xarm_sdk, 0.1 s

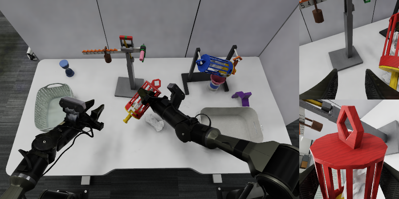R 355 17 207, 75 56 -36, 4 -58 -81, 71. L 295 192 244, 78 -42 -46, -47 -88 0, 33. Camera -1 11 857, 46 0 -89, -1 -100 0
right.set_servo_cartesian([355.3, 17.0, 207.2, -113.6, -27.3, -42.0])
right.set_gripper_position(602)
left.set_servo_cartesian([295.4, 192.2, 243.5, -179.8, -62.3, -28.4])
left.set_gripper_position(284)

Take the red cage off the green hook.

right.set_servo_cartesian([356.2, 2.7, 201.9, -117.7, -15.1, -45.5])
right.set_gripper_position(261)
left.set_servo_cartesian([295.4, 192.2, 243.6, -179.8, -62.3, -28.4])
left.set_gripper_position(293)
